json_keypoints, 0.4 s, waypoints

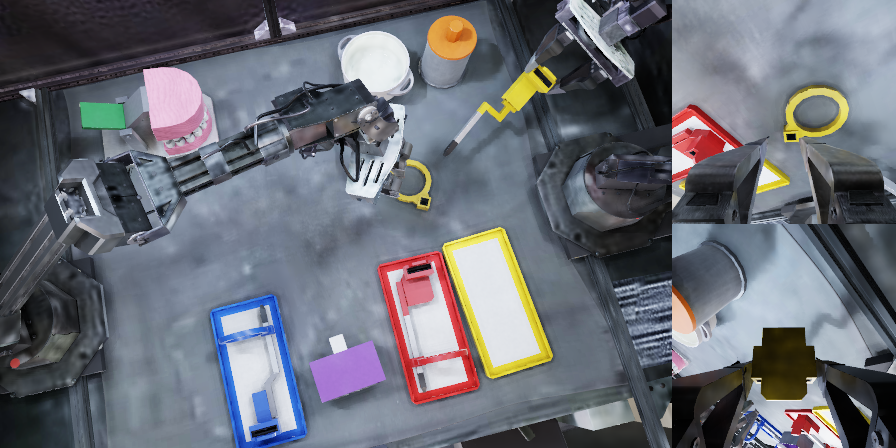R 189 -393 116, 1 58 -82, -66 -61 -44, 44. L 83 -131 76, -22 -23 -95, 84 -54 -6, 26. Camera -159 20 887, 24 -5 -97, -23 -97 -1
{"right": {"points": [187.9, -462.3, 214.4, 210.2, -373.7, 130.4, 168.2, -412.3, 102.6]}, "left": {"points": [108.8, -103.1, 189.3, 102.1, -143.2, 74.1, 63.6, -118.6, 76.9]}}

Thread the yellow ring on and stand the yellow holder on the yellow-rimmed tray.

{"right": {"points": [198.7, -474.3, 220.5, 205.8, -395.3, 129.9, 192.5, -407.0, 120.8]}, "left": {"points": [106.9, -107.5, 173.9, 104.9, -148.5, 58.7, 65.5, -123.0, 59.9]}}
